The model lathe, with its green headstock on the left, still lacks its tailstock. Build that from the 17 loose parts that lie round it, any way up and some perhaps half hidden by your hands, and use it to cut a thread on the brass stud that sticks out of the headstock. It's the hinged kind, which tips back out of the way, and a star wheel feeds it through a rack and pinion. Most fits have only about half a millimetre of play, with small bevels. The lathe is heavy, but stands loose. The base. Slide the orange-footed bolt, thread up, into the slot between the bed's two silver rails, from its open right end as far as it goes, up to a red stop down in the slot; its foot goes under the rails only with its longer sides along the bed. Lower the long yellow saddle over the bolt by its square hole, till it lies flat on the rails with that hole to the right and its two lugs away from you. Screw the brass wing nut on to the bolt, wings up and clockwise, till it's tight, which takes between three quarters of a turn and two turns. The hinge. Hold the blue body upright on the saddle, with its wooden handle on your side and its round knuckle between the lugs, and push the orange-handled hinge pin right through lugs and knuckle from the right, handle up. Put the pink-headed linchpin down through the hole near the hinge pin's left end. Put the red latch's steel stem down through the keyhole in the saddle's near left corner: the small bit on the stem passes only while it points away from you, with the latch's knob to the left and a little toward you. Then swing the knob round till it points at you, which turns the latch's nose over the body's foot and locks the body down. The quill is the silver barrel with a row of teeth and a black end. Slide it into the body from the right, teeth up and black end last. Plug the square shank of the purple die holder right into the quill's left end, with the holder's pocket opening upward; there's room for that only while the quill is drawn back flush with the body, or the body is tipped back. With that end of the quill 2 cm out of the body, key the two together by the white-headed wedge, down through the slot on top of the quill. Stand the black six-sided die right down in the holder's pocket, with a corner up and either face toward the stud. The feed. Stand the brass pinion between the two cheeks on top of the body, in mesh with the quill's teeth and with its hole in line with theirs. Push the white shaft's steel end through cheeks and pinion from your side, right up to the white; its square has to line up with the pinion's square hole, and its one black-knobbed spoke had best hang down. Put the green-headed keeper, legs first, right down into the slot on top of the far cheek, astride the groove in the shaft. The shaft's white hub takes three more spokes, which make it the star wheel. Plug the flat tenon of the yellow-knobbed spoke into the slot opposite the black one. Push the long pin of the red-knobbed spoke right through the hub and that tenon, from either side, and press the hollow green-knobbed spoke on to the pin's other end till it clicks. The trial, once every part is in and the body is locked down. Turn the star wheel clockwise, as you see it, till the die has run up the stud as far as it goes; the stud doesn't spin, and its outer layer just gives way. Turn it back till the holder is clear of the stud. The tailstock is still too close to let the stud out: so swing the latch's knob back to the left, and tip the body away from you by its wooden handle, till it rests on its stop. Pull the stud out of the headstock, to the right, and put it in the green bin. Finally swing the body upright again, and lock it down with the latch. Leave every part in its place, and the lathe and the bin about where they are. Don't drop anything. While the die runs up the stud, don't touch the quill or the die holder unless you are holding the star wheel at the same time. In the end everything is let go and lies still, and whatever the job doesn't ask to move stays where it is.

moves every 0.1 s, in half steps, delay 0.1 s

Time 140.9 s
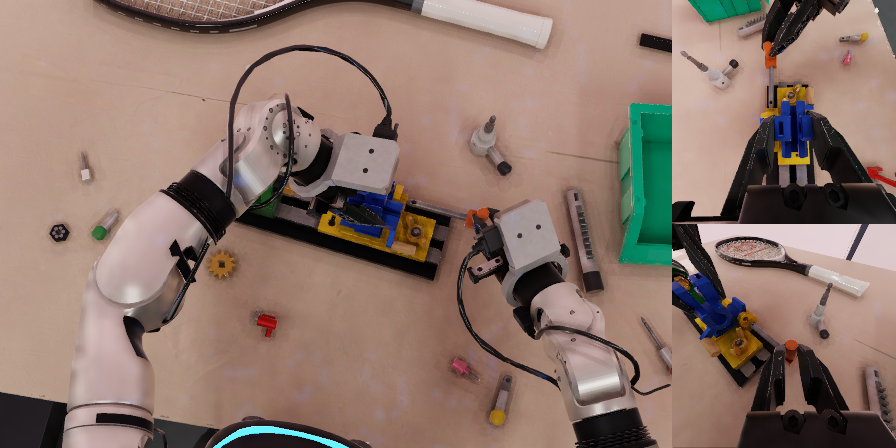C574 R541719315463549579590499543013e565690236 L515714314568571481472500404033e460673286

R494500499
R494500499
R494500499
R494500499
R494500499
R494500499
R494500499
R494500499
R490500500504500507490
R486502501506500511490
R486502501506500511490
R488500500504498507490
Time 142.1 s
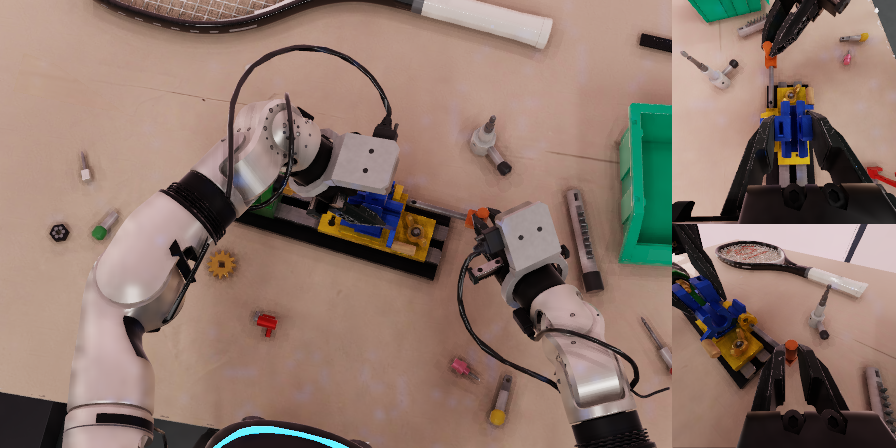C574 R541719315463546580591500542013e565690235 L515714314568571481472500404033e460673286

R489502498
R489504496
R485506497
R481506498
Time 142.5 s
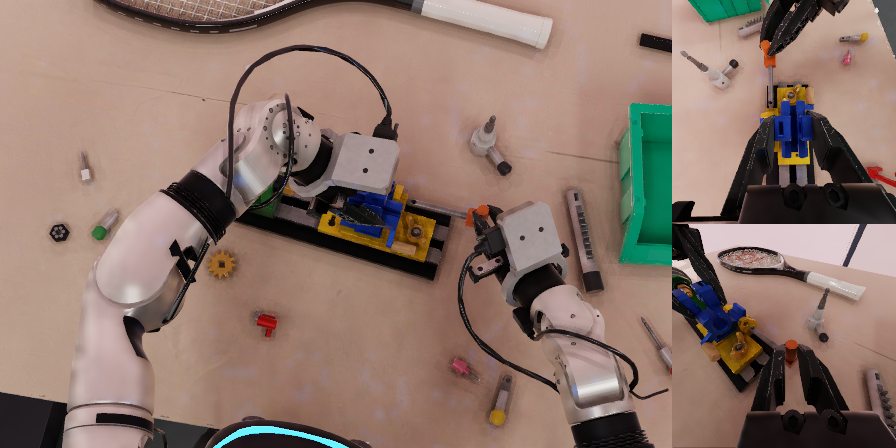C574 R541718316462544581591500542013e565690235 L515714314568571481472500404033e460673286

R479506498
R479506498
R477506498
R500500500500500500490
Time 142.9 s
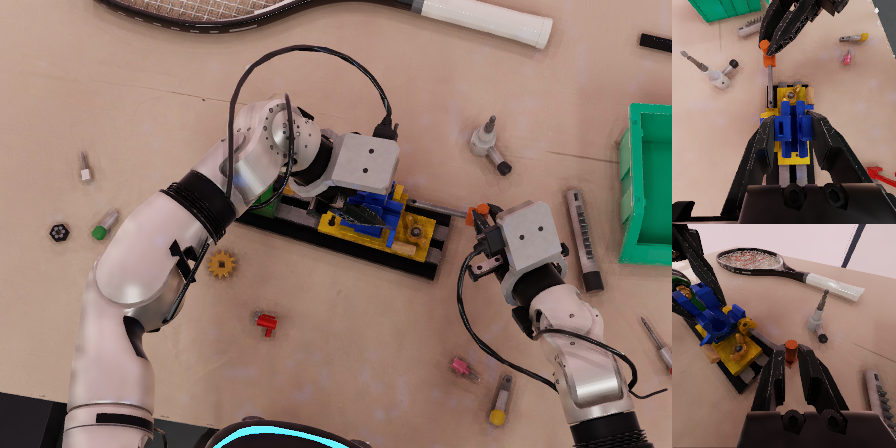C574 R540718316463544582591499541013e565691235 L515714314568571481472500404033e460673286

hold
R498500498
hold
R512512498495504497490
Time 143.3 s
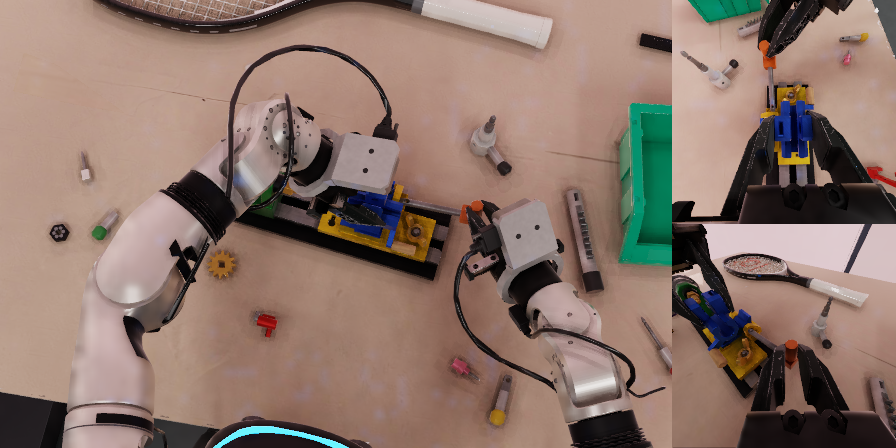C574 R539717316460542582590500544013e565691235 L515714314568571481472500404033e460673286

R512512498495504497490
R510512498495504497490
R510512498495504497490
R510510498496504499490
R508508498
R506506499
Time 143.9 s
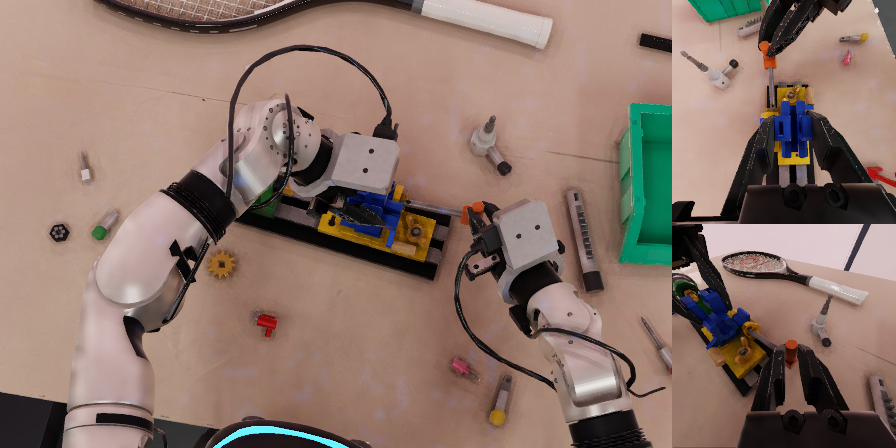C574 R539717316461543581590500543013e565691235 L515714314568571481472500404033e460673286

R504504499
R502502498
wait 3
R501506496509502502490
R501510494517506505490
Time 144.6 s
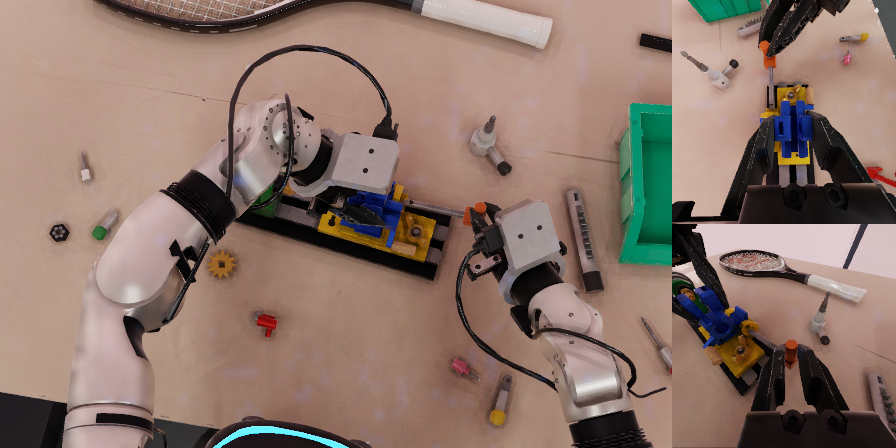C574 R540718316462543582591501542013e565691235 L515714314568571481472500404033e460673286

R501512494524508505490
R501514496525508505490
R502510500516504501490
R504506501510502498490
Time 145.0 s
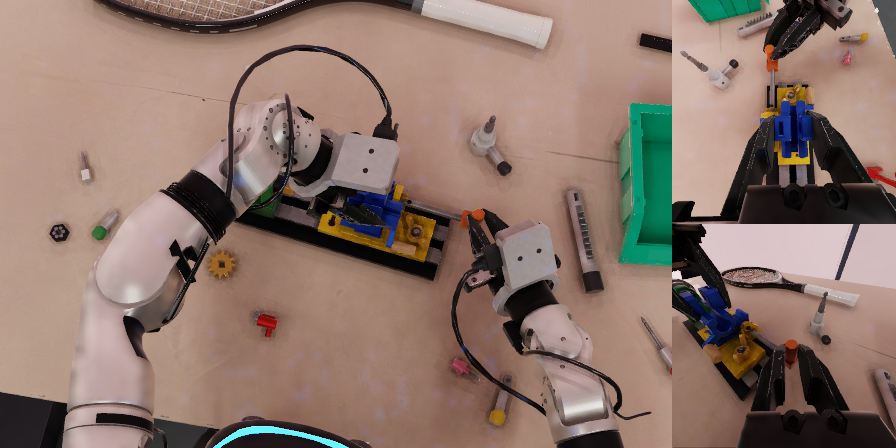C574 R539719315463530588592501538013e563695231 L515714314568571481472500404033e460673286

R502506502500500498490
R500508502496500499490
R498510500492498502490
R498510498488498502490
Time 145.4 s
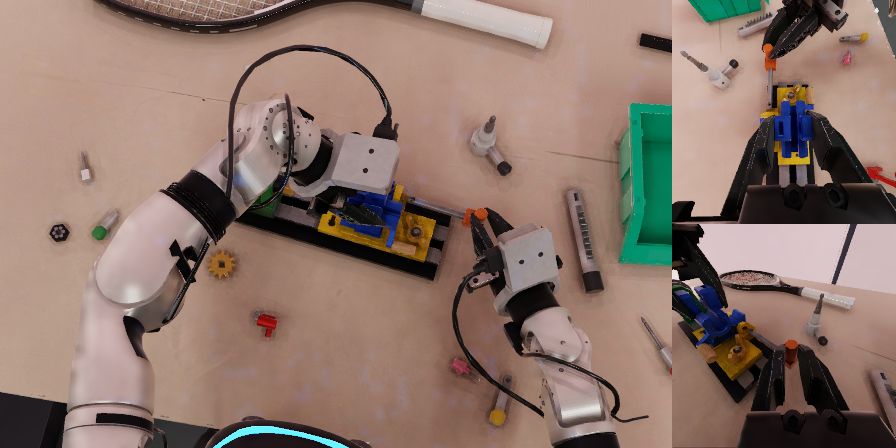C574 R540719316464529589593499538013e562696231 L515714314568571481472500404033e460673286

R497510495488500502490
R496510493488500500490
R495506493492500500490
R495506493
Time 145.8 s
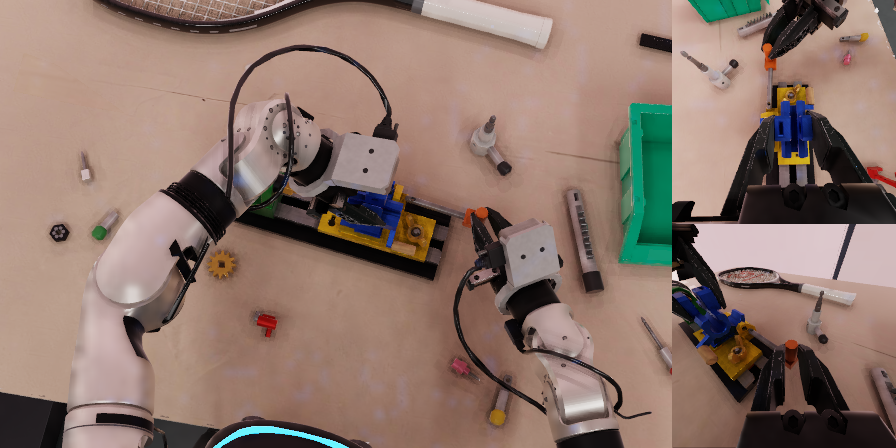C574 R540719316464532588593502537013e562695231 L515714314568571481472500404033e460673286

R493504495500498498490
R493502497504498497490
R493502497507498496490
R494502499509498496490
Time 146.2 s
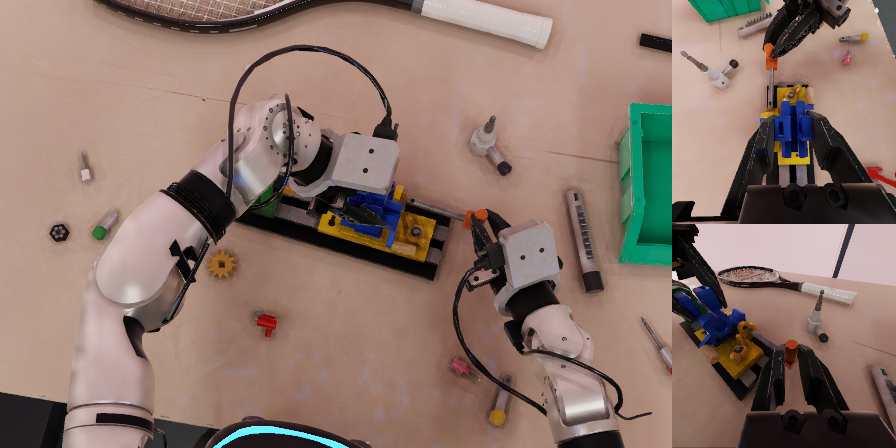C574 R540719315465532588593502537013e563695231 L515714314568571481472500404033e460673286

R494502501509498496490
R496506501509498496490
R494508499505498497490
R493508497
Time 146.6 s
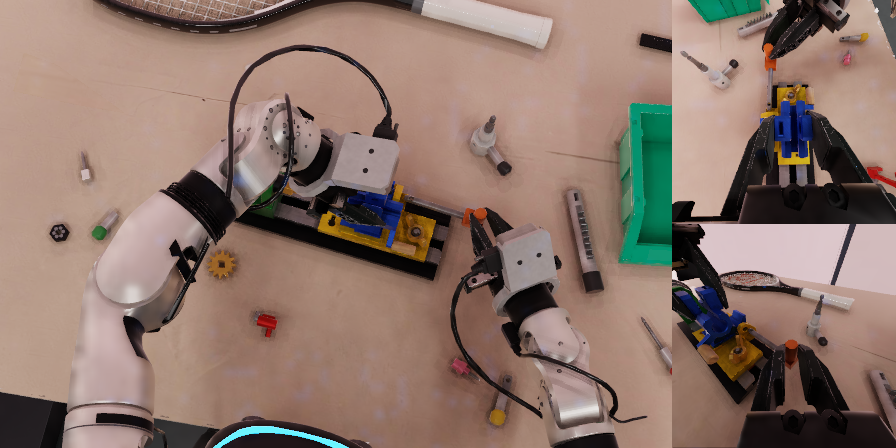C574 R540719315465528589593498537013e562696231 L515714314568571481472500404033e460673286

R491508498498498500490
R491508498494498501490
R491508498492498502490
R491508498492498502490
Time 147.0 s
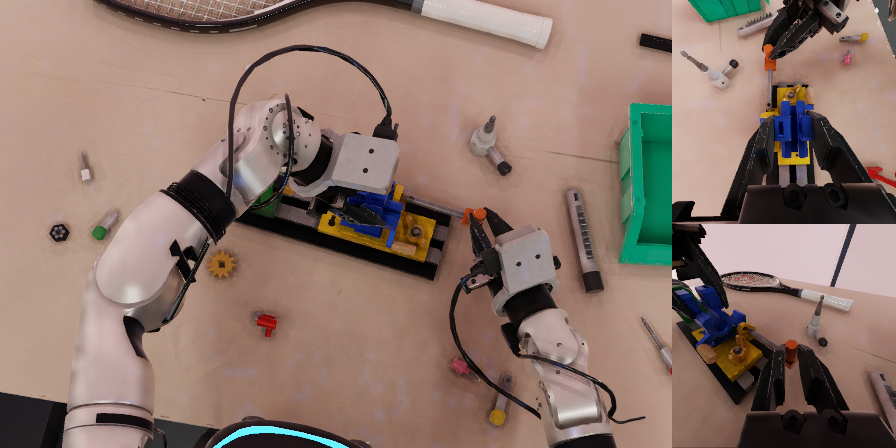C574 R540719316465528589593498537013e562696231 L515714314568571481472500404033e460673286

R495508497494498501490
R495506497
R495506497
R495506497
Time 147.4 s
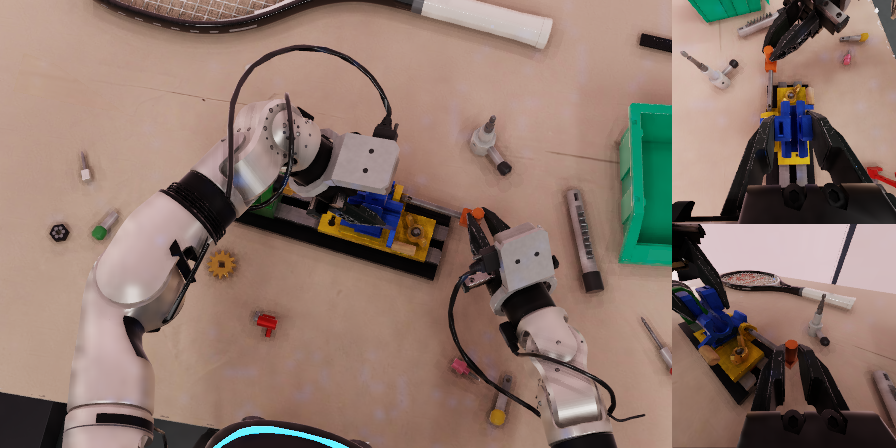C574 R539719316465529589593499537013e562696231 L515714314568571481472500404033e460673286

R498506498
R498506498
R498506498
R500506498
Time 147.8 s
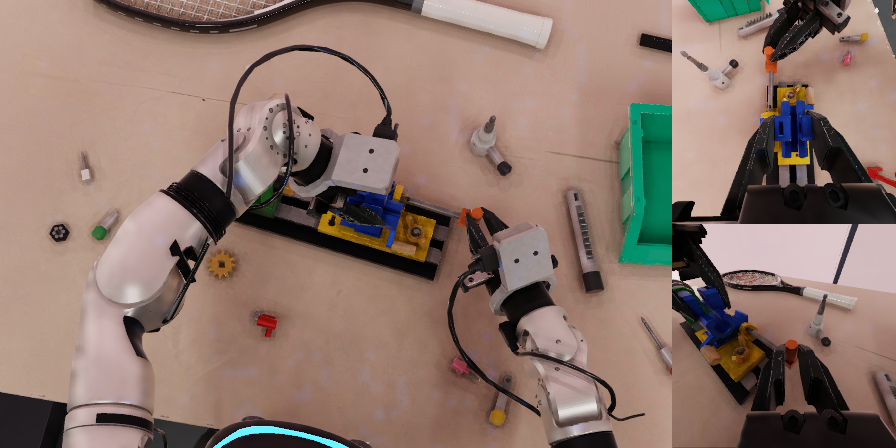C574 R539719316464529589593499538013e562696231 L515714314568571481472500404033e460673286

R500506498
R500506498
R500506498
R500504498
R500504498
R500504498
hold
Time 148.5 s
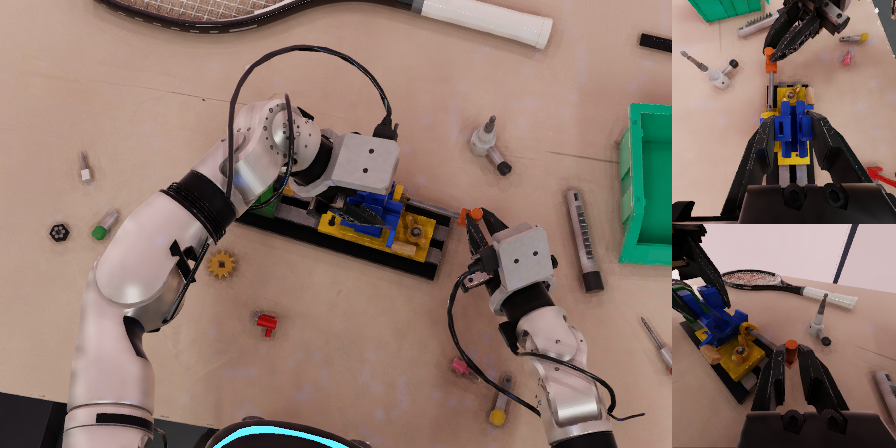C574 R539720315464529589593499538013e562696231 L515714314568571481472500404033e460673286

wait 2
R504502499498500498490
R508504498495500497490
R507502496
R505498497499502496490
R504496497500502498490
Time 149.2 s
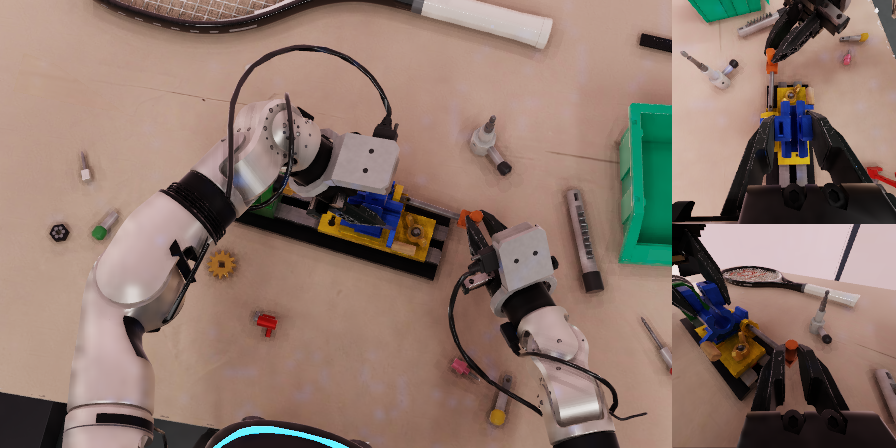C574 R539720315464532587592499539013e562696231 L515714314568571481472500404033e460673286

R504498497498502500490
R504500499495502503490
R504500501493502504490
R505500503493502504490
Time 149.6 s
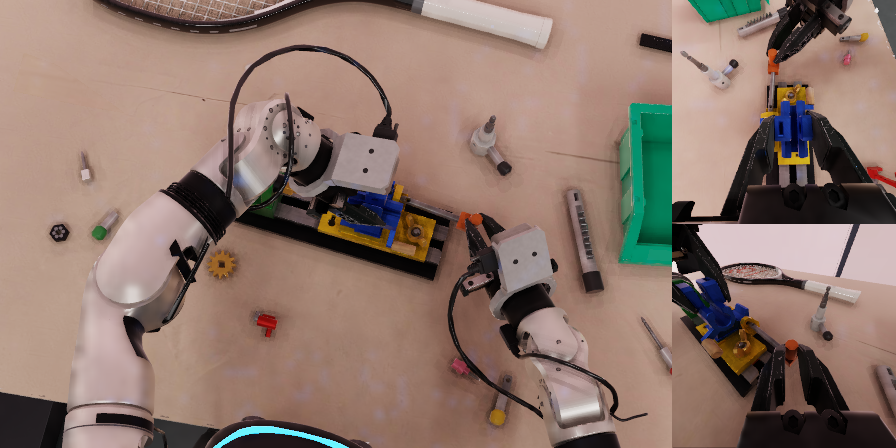C574 R539721314464534587592501538013e563695231 L515714314568571481472500404033e460673286

R504498507494502501490
R506496509
R506494509
R504492509506502499490
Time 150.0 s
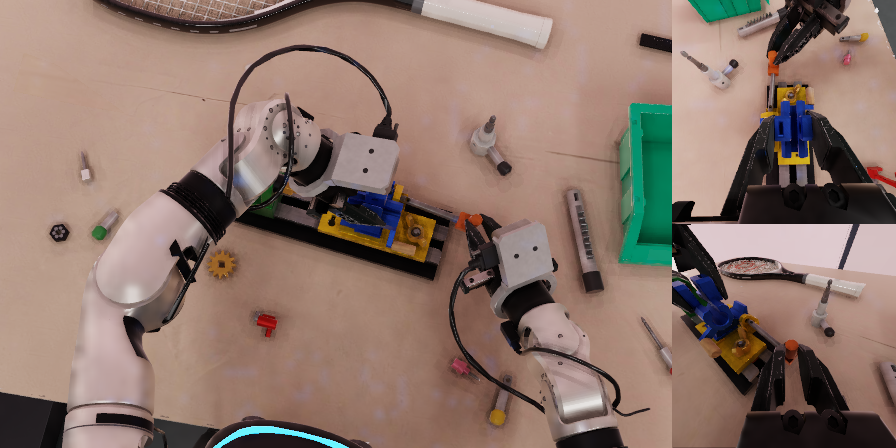C574 R539722314463538585592503538013e563695232 L515714314568571481472500404033e460673286

R502488510508502498490
R502486508512502498490
R499482506516502497490
R498482502518502496490
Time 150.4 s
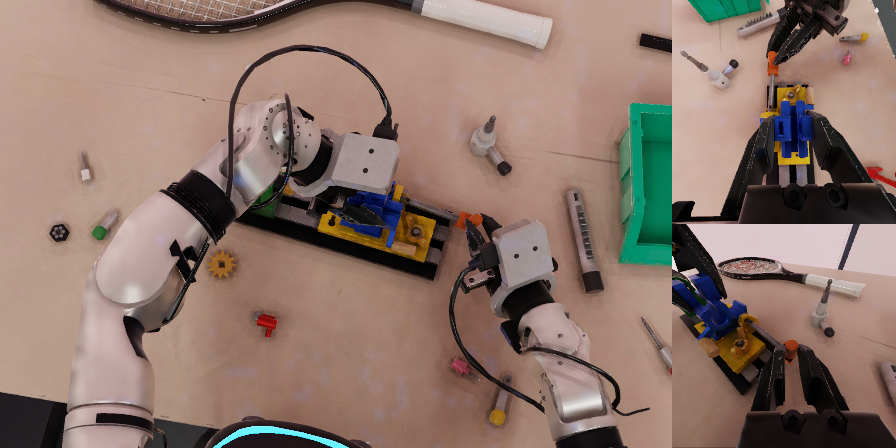C574 R539722314464536586592502538013e563695231 L515714314568571481472500404033e460673286

R498480500518500496490
R496482501514500499490
R496484503510500500490
R495486507504500501490
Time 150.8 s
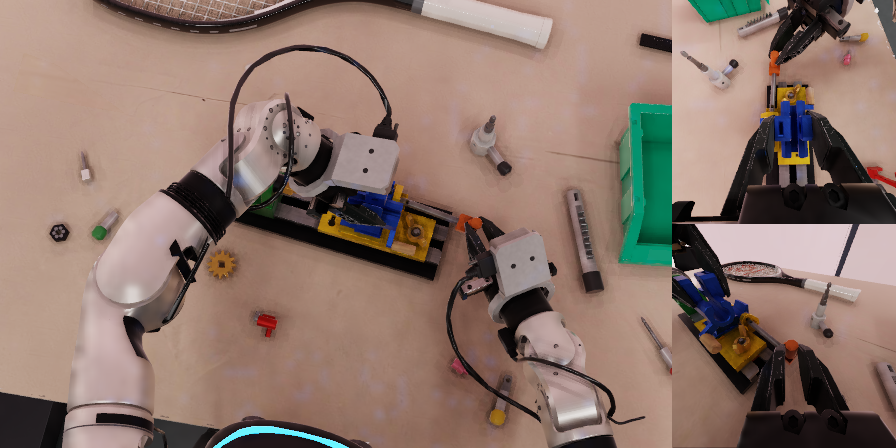C574 R539722314465533588593499538013e562696230 L515714314568571481472500404033e460673286

R498488509502500502490
R498488511500500502490
R500488510
R500488510
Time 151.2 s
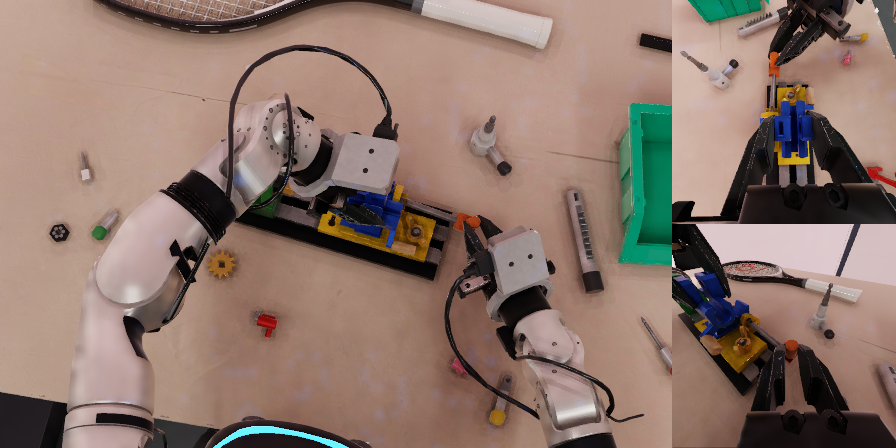C574 R539722314464534587592499538013e562696231 L515714314568571481472500404033e460673286

R502488508
R502488508
R500488508
R502488508
R501488506
R501488506
R501490506
R501490506
R501490506
R501490504
R501492504
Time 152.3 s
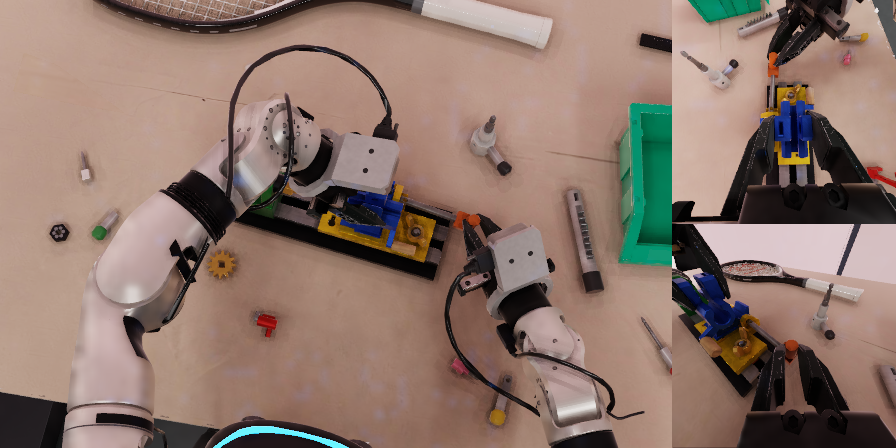C574 R538722315464534587592499538013e563695232 L515714314568571481472500404033e460673286

R501492504
R501492504
R501494504
R500494502
R500494502
R500494502
R503494504489500494490
R505492503479500488490
R506494501470500482490
R507502495465500480490
R508512488473500485490
